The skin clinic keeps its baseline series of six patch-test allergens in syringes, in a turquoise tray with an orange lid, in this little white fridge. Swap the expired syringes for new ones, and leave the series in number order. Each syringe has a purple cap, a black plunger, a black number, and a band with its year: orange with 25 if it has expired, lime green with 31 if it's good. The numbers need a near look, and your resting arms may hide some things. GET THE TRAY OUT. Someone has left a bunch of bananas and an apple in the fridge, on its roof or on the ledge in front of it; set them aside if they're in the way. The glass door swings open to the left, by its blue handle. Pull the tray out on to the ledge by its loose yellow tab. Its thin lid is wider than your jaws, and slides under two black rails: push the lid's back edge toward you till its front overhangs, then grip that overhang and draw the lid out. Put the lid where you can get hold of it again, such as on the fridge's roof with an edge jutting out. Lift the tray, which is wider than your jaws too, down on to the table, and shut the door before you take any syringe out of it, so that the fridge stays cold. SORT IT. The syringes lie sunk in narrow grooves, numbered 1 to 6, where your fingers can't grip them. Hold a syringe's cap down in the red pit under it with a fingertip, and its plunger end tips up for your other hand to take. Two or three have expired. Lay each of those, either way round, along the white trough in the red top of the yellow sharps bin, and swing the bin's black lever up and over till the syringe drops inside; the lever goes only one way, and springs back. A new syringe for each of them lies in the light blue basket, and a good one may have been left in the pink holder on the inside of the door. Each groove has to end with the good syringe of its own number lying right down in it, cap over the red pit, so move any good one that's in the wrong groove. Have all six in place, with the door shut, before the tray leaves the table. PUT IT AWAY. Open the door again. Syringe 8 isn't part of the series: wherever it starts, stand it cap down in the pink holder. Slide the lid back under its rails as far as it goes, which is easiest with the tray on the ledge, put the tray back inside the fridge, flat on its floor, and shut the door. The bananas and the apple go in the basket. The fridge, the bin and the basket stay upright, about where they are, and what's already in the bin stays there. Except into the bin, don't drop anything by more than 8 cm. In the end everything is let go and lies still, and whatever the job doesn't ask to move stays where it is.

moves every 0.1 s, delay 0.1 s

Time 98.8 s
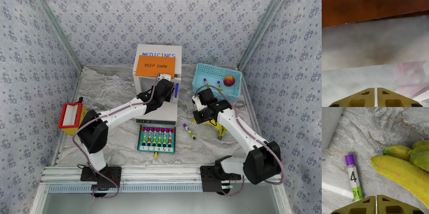C560 R552712359487594533592499540000 L507693394517555582597504477000

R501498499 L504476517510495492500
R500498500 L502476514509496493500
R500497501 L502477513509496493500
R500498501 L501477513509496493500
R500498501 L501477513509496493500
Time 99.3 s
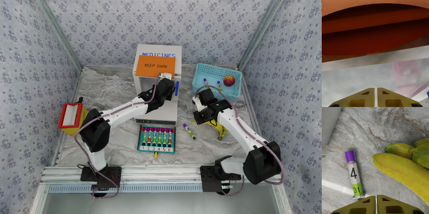C560 R552712358487594532592500540000 L507693395517553583597504478000

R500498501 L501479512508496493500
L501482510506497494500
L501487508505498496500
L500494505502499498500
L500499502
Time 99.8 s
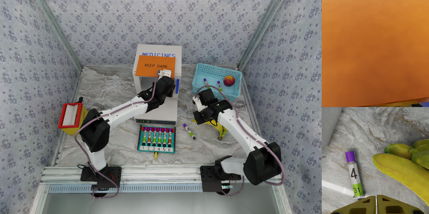C560 R552712358487594532592500540000 L508688398517547587598500481000

L500499502
L498500486501498499500
L495500469501497499500
L495511448498496499514
L495520430495496499506
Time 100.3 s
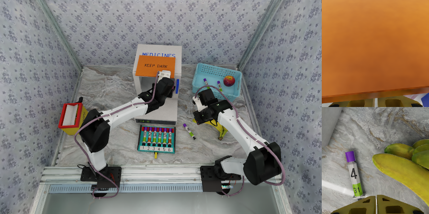C560 R552712358487594532592500540000 L506690394513546588599500486003

L501530420491496498506
L499543418488494499500
L495556418485493502507
L489563417483492505505
L487563417484492507508
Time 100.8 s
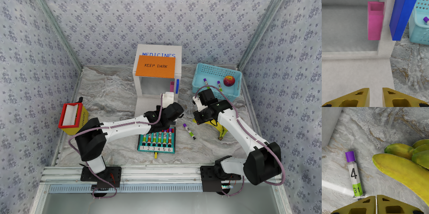C560 R552712358487594532592500540000 L515702363515554583599488490013

L485564418484492509505
L483566423485493513507
L479567428486494516500
R486504497495510500500 L476557439488495516505
R472509494491520501500 L477544448491496515500
